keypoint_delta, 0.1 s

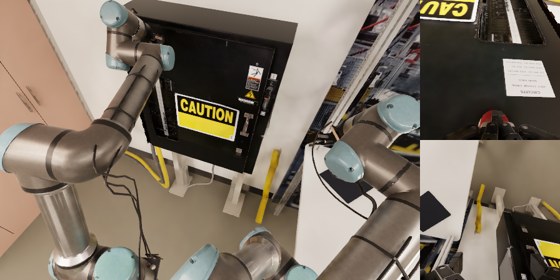R 390 546 465, 4 88 48, -100 0 9, 87. L -221 450 953, 20 62 76, -97 0 26, 0. Camera 868, 2 75 66, 100 -3 0

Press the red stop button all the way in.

L497493495500501500500501500
